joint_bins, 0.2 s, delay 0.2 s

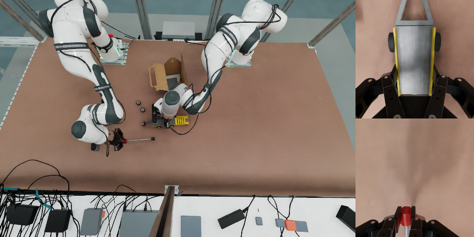R joints 23 49 -11 -79 22 128 84, 703 -312 52, -2 13 -99, -99 -13 0, 20. L joints -41 62 -3 -60 -4 129 42, 560 -54 30, 1 -17 -99, -99 -10 1, 63. Camera 839 28 932, -32 0 -95, -2 100 1

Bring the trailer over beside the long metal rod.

128 128 128 128 128 128 128 0 128 130 128 129 128 129 128 66
